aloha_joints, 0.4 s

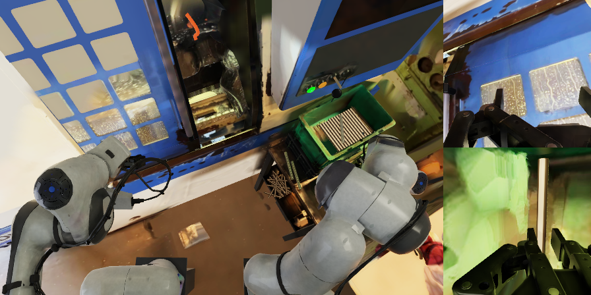R joints -27 28 -18 -125 68 148 135, 435 -592 26, 43 12 -90, -76 -49 -43, 23. L joints 2 -64 7 -161 5 127 5, 351 260 391, 49 0 -87, 2 100 1, 88. Camera 76 -40 1143, 38 2 -93, 1 -100 -1
[0.030, -1.109, 0.126, -2.814, 0.081, 2.223, 0.079, 0.99, -0.470, 0.484, -0.319, -2.181, 1.191, 2.577, 2.357, 0.26]

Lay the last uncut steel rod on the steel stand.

[0.030, -1.109, 0.126, -2.814, 0.081, 2.223, 0.079, 0.99, -0.472, 0.510, -0.309, -2.174, 1.211, 2.583, 2.336, 0.16]
